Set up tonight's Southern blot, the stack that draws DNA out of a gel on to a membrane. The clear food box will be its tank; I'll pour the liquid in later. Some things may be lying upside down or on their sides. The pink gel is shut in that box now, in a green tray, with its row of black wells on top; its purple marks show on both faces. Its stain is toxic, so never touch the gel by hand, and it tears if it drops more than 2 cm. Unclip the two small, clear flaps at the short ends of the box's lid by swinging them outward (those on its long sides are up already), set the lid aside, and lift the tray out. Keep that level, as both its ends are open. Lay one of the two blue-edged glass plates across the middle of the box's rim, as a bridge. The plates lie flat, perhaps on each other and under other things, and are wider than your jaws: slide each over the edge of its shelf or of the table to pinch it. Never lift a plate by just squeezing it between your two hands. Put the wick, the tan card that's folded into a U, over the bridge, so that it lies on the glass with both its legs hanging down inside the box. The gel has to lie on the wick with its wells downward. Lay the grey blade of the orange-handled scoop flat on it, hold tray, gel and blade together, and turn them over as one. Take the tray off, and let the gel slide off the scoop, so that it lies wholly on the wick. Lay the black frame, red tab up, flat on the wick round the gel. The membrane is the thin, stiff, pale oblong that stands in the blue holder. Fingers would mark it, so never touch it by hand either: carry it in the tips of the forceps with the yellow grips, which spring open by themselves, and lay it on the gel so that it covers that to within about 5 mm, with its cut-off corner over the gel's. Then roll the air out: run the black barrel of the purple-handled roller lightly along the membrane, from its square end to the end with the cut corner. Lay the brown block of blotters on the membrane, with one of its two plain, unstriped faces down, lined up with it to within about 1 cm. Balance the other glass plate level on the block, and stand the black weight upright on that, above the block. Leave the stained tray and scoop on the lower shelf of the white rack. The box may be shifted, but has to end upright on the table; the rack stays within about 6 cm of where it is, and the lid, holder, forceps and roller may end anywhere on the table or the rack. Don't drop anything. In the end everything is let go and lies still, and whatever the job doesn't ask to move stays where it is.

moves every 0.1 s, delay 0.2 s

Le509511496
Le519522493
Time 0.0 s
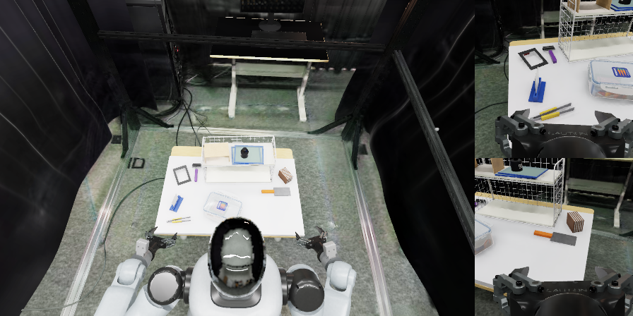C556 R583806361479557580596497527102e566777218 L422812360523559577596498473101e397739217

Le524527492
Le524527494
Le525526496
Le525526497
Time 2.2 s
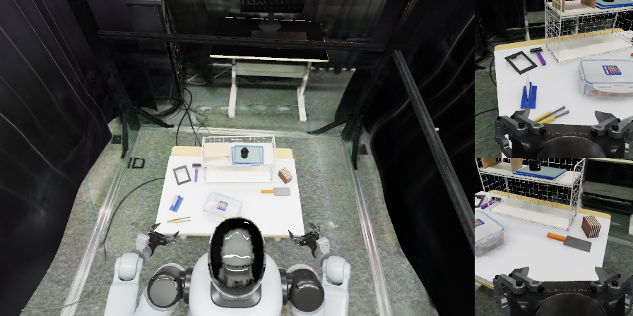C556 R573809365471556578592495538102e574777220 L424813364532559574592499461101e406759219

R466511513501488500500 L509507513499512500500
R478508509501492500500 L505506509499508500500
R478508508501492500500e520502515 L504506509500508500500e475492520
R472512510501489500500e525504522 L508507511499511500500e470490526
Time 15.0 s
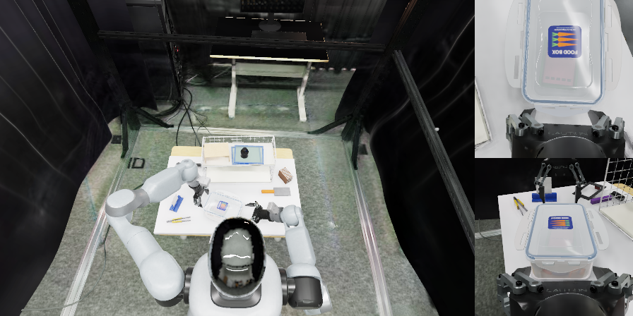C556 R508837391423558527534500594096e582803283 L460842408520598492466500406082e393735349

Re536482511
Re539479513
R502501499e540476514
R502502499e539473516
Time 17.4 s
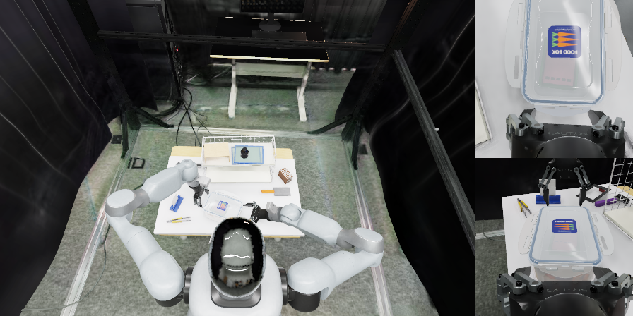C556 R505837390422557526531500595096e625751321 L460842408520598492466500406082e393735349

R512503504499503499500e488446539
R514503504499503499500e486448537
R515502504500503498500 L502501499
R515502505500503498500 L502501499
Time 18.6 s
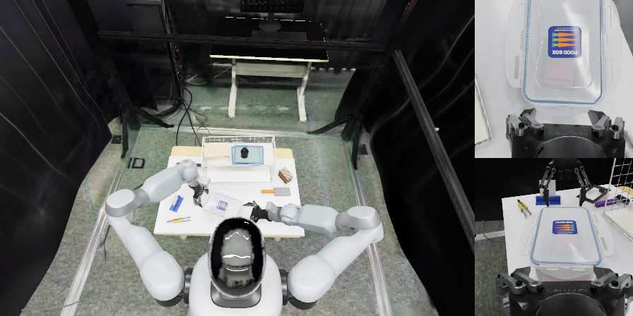C556 R505836390422557526532501595098e621734335 L460842409520598492466500406082e393735349

R505502503
R503501502
R502500501
hold
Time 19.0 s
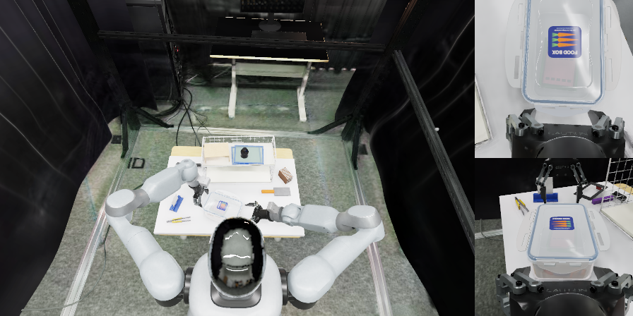C556 R508837391423558527533501594098e622732336 L460842409520598492466500406082e393735349

hold
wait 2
R497502501
R495504501
R494506501
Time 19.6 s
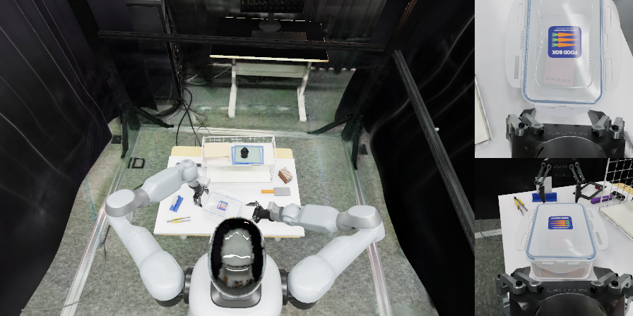C556 R508837391423558527533500594098e621732336 L460842409520598492466500406082e393735349

R497504500
R497503501500501500500
R496503501
R494504499
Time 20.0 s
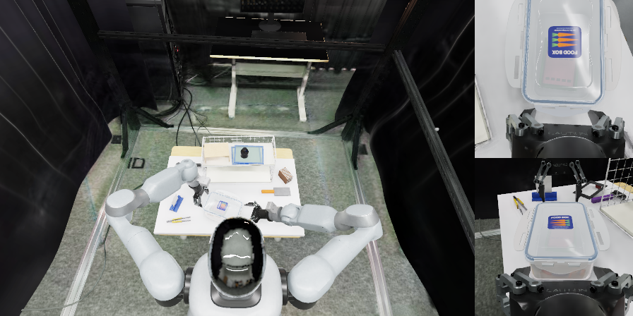C556 R507839392423558527534500594098e620733337 L460842408520598492466500406082e393735349

R495504500
R497503500500500500473
R498502500500500500473
R499501500500500500481
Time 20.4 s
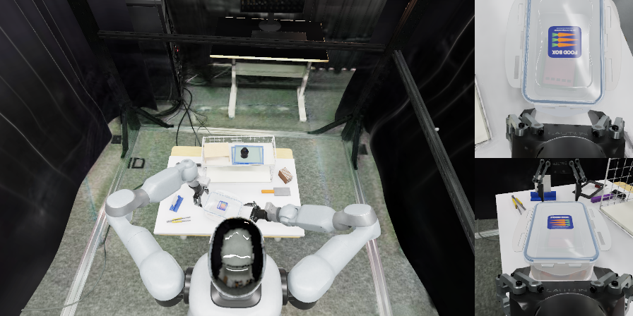C556 R505840392423558528534500594094e619734338 L460842408520598492466500406082e393735349

R499500501500500500489
R499500501500500500489
R499501501500500500489
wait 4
R501501500498500494490
R502501500497500488490
R502501500496500486490
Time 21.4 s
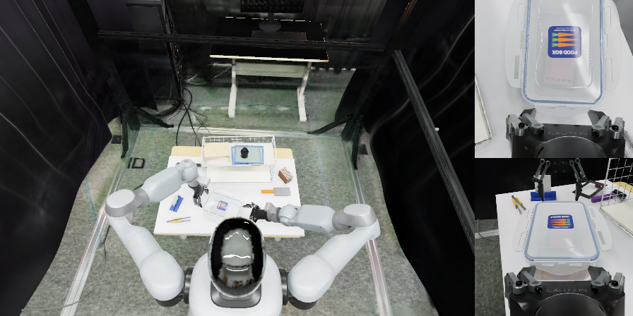C556 R505840392424559527534500594082e619734338 L460842409520598492466500406082e393735349

R502501500496500487490
R502501500496500487490
R502501499496500487490
R502501499496500486490
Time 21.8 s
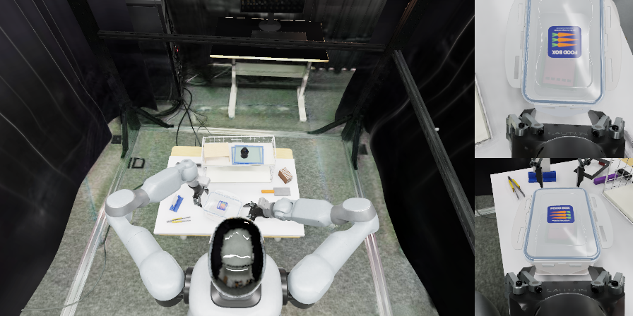C556 R506841392436574523534501594082e616728342 L460842409520598493466500406082e393735349

R503500499496500486490
R503500500496500487490
R502500500496499487490
R503500500496499487490
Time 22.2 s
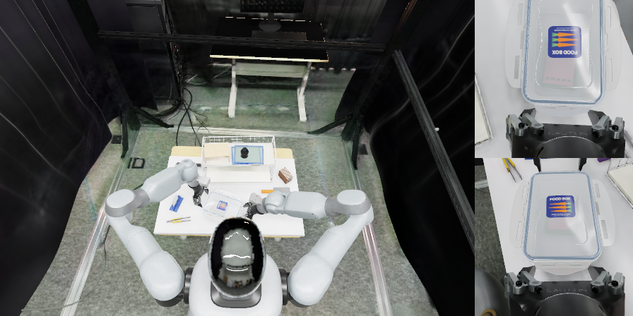C556 R507841391452586517535501594082e610723348 L460842409520598493466500406082e393735349

R502500500497500487490e466474522
R501500500498500492490e475478515
R501501501500499497490
hold
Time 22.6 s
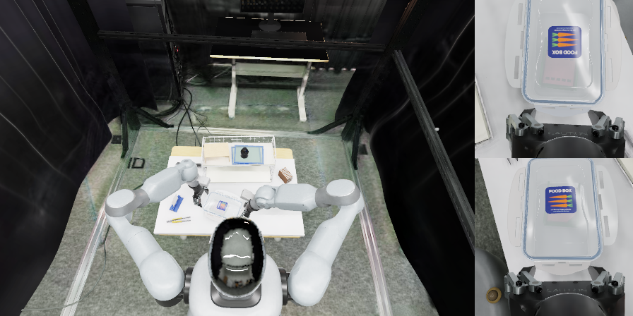C556 R508841391467594511535501594082e602717355 L460842409520598493466500406082e393735349

hold
hold
R500492501502499503490 L502491499498500496490
R499482501503499506490 L503482499497500493490
R497465503504499509490e516474486 L501466501497499491490
